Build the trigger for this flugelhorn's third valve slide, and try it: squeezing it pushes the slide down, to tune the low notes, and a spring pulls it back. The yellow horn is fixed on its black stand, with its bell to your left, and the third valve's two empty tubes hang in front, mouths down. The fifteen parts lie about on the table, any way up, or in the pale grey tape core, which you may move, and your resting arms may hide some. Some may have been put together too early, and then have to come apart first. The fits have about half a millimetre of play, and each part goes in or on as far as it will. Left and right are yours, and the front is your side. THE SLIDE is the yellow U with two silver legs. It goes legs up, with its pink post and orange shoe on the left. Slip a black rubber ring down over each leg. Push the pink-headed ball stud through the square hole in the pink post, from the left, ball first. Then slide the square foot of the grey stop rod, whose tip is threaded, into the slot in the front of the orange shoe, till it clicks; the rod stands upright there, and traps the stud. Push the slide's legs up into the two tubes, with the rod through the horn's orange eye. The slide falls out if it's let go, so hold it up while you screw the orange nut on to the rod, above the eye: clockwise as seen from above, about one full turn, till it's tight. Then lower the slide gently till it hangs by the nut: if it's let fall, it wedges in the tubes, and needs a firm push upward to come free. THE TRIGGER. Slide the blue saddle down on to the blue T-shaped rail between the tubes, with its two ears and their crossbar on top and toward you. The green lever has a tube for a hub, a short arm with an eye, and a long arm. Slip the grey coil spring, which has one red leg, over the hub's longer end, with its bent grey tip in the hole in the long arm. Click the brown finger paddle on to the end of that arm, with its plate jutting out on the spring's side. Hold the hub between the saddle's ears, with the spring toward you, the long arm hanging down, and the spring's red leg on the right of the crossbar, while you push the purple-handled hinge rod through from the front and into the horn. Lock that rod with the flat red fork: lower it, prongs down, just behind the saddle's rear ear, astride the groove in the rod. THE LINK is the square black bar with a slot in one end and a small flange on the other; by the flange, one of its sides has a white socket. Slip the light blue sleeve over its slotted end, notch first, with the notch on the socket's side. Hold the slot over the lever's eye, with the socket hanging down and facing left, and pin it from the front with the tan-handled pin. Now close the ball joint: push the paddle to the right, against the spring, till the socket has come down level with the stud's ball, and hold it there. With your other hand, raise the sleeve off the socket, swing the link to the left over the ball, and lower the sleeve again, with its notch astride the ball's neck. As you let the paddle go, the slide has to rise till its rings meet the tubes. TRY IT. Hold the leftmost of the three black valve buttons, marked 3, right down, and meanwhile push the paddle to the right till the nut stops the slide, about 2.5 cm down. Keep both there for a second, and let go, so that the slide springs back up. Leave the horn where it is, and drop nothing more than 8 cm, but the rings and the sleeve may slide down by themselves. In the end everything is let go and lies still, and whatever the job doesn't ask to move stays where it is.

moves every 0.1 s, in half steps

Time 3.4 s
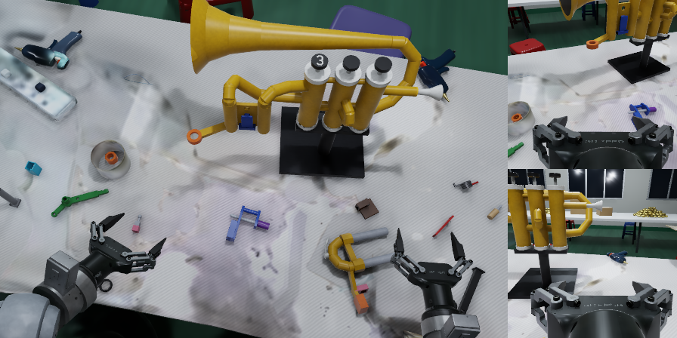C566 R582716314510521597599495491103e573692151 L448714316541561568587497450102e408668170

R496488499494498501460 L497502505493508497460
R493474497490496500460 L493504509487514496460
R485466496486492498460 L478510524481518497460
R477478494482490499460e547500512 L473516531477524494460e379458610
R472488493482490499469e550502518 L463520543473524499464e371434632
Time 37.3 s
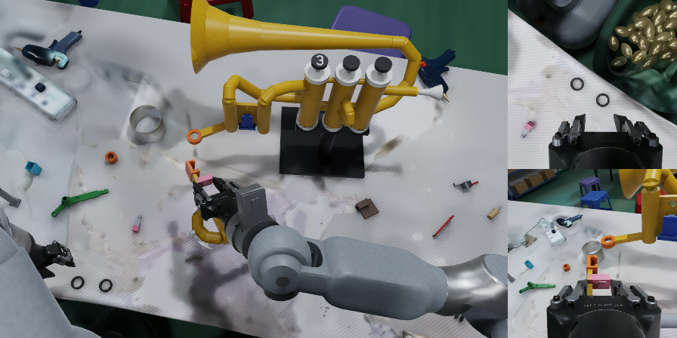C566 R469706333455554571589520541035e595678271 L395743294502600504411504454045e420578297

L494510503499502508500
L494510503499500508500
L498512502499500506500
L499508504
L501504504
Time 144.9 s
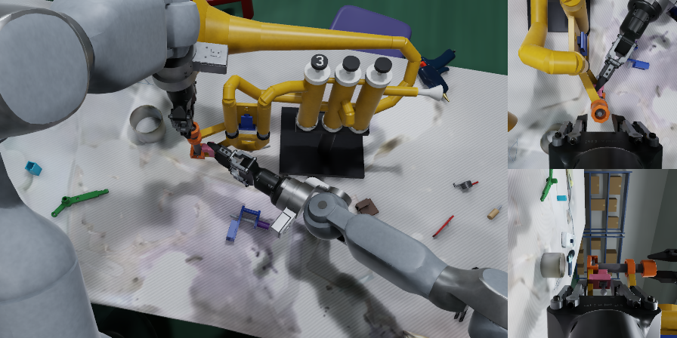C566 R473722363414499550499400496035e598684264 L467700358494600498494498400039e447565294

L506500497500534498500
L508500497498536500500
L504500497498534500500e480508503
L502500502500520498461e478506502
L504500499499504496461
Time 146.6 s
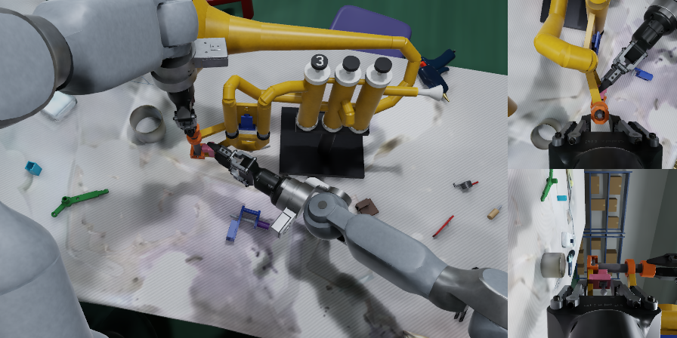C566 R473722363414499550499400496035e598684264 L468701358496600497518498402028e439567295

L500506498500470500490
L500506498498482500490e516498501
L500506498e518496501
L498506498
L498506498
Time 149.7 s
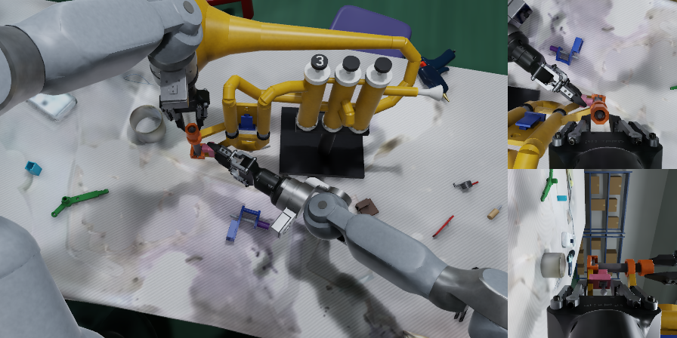C566 R473722363414499550499400496035e598684264 L466702358498600504401499488032e428572296

L500500502500500500510
hold
hold
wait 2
L499500496500488500500
L499500494500476500500
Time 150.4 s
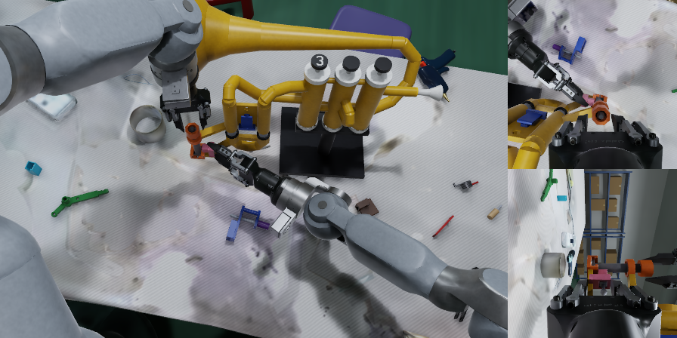C566 R473722363414499550499400496035e598684264 L467702358498600504402499482038e429572296

L493500495498442502500
L493502497498410502500e509498503
L490500504501402504500e498504502
L498500500500402500500
L500500500500402500500
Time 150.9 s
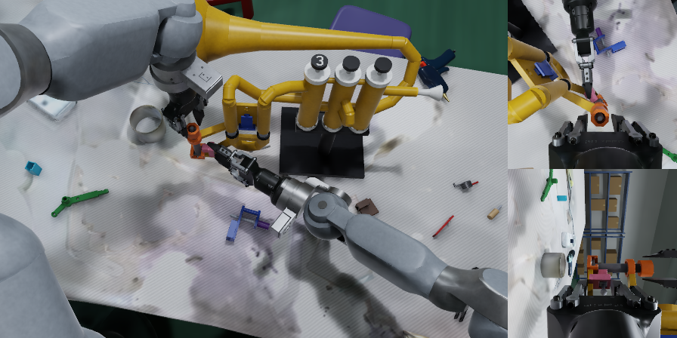C566 R473722363414499550499400496035e598684264 L468702357496600501447499415038e430571296

L496500499498402502500
L492502499498402502500
L494500501500402502500e487510504
L496500501500402502500e484510503
L500500498498402500500
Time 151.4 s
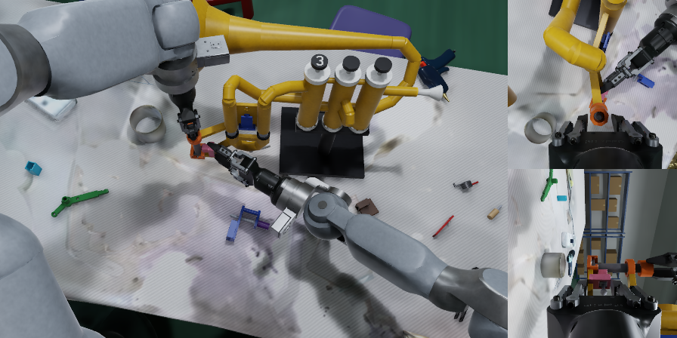C566 R473722363414499550499400496035e598684264 L469702358496600497528498404038e429573296

L498500500498402500500
L485498505501396506500e687444478
L482498503501430506462e635466483
L480498501501462506462e573486489
L487500494498490502472
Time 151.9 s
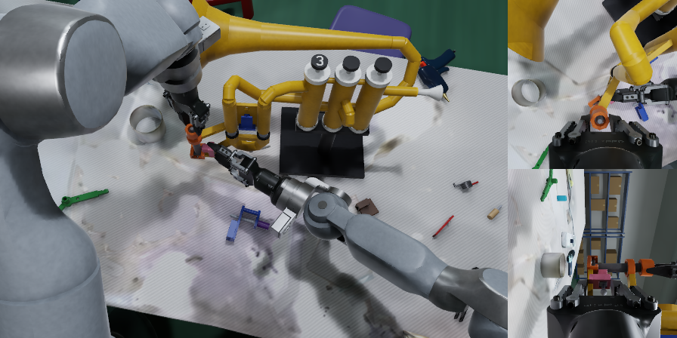C566 R473722363414499550499400496035e598684264 L470702360499600495578498437029e456564294

L491500493498498502472
L491500493498498502472
L491500493498544502490
L491502493498588500490
L493502495498600500490
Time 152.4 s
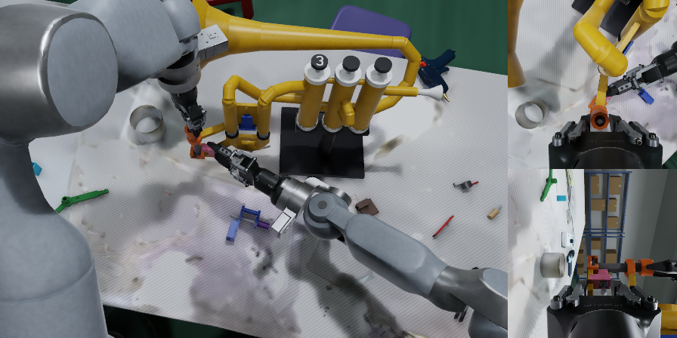C566 R473721363414498550499400496035e598684264 L470702359498600496553497415029e454564294

L491500497500602502490
L491500497500602502490e446506503
L490500500500602502490e434510505
L492500501500600498490
L492498501500602500490
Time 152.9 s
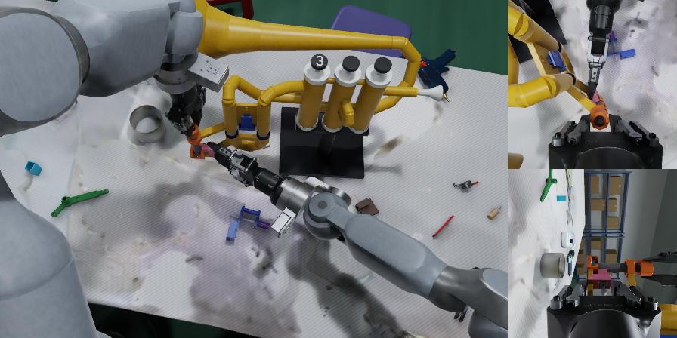C566 R473721363414498550499400496035e598684264 L468702357496600500450498413029e444566294

L492498503502602502490
L495498505502602502490e449512501
L495498505502600500490e428522504
L497496507502600498490
L499496506502556500490
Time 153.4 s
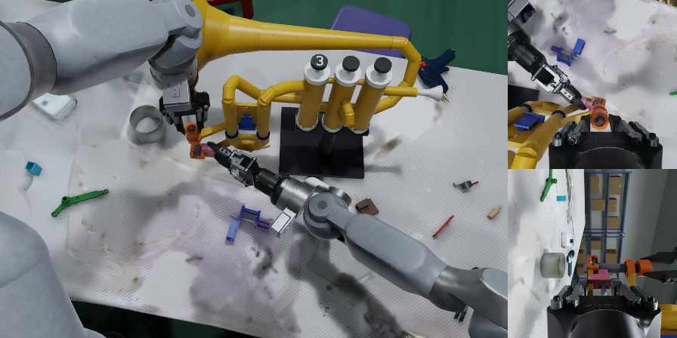C566 R473721363414498550499400496035e598684264 L466702357498600504401498486029e433569295

L501496506500510500490e482508501
L499496506e490506502
L499496506
L499496506
L499496506
L499496506
L499496506
L499496506502500500514
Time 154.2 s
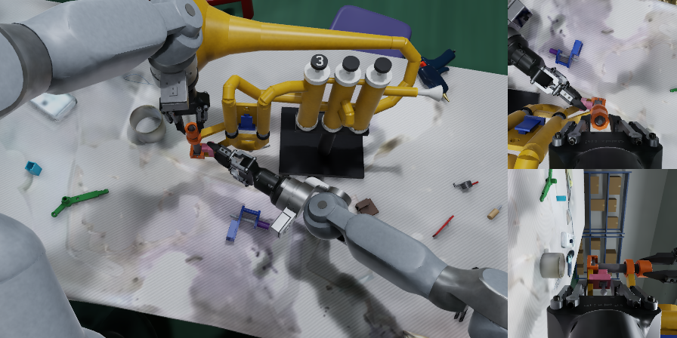C566 R473721363414498550499400496035e598684264 L466702357498600503401498488029e431570295

L499498504502500500510
L499498504502500500508
L503504491
L503504491
L503504493
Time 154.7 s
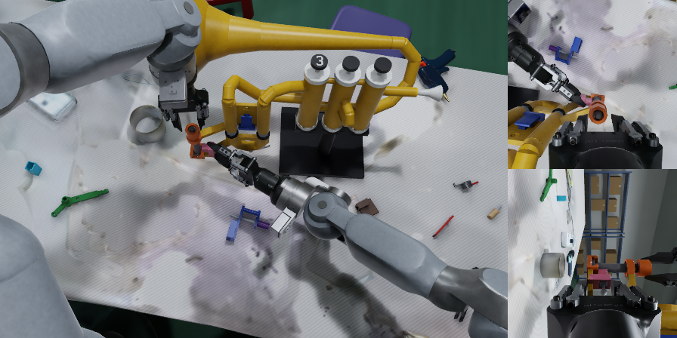C566 R473721363414498550499400496035e598684264 L465701358498600505401498488038e431570295

L503502495
L502504500500488500500
L501504504500476500500
L492502503498442502500
L490500504500410502500e509500503
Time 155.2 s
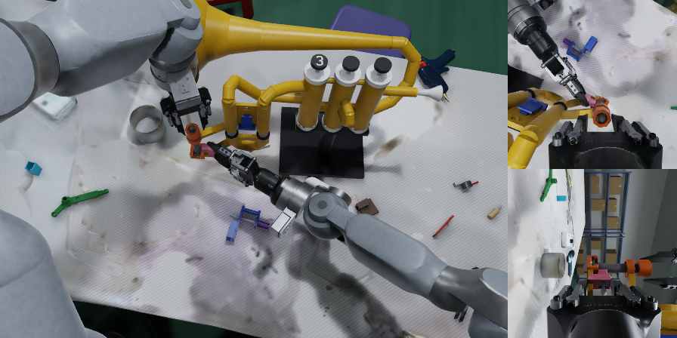C566 R473721363414498550499400496035e598684264 L467702357498600503406500465038e434569295

L490500504501402504500e496506503
L498500500498402502500
L498500500498402502500
L497498505500402502500
L492500501500402502500e484510503
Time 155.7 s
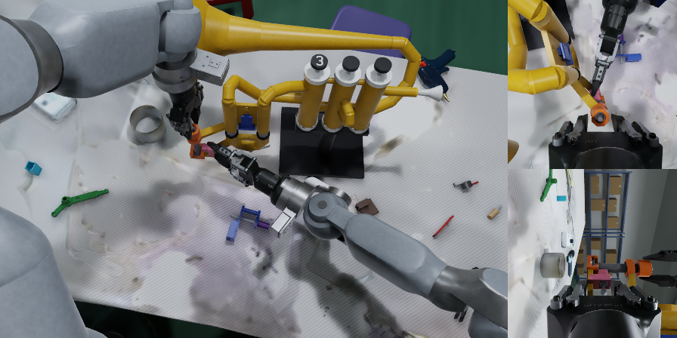C566 R473721363414498550499400496035e598684264 L468702358495600499481498402038e435570296

L494500501500402502500e482510503
L500500500500402500500
L500498502500402502500
L498498500498402500500
L489496504501400504500e677450479
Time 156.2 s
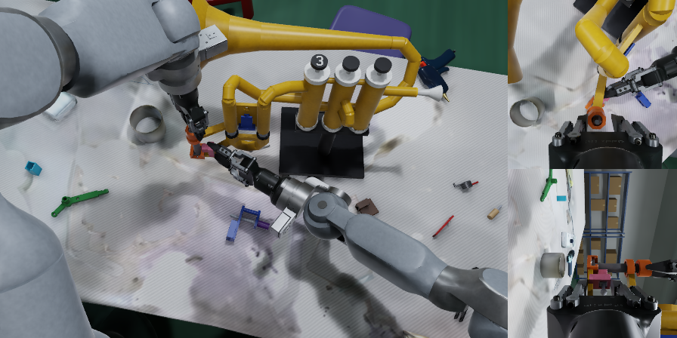C566 R473721363414498550499400496035e598684264 L471703359500600494563495423038e441568296

L483496507501434506462e627470484
L481496505501468506462e567488490
L490498500500492502473
L494500499500498502474
L494500499500500502474
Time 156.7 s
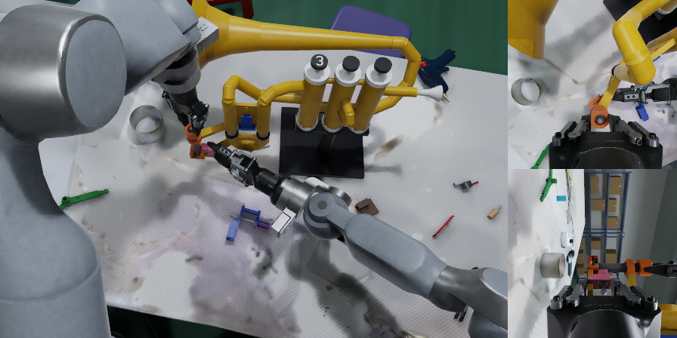C566 R473721363414498550499400496035e598684264 L470702360499600495578497438027e456565294

L494500499500544502490
L494500499500590502490
L496498499500602500490
L494498501500602500490
L494498501500600500490e446508505
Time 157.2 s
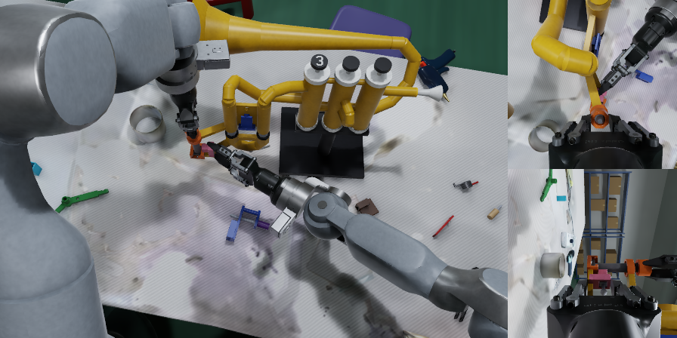C566 R473721363414498550499400496035e598684264 L469703358496600497506497400027e452565294

L492498503500602502490e434510505
L494498503500600500490
L495496505502602500490
L495496505502602500490e461506499
L495496505502600500490e449512501
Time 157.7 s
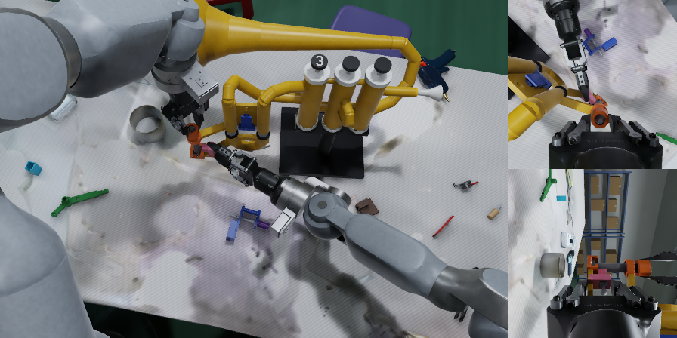C566 R473721363414498550499400496035e598684264 L467703357496600502421498439029e442567295

L500500500500500500490
L500500500500500500471
L496500501500530502472
L498500500500512500472
hold
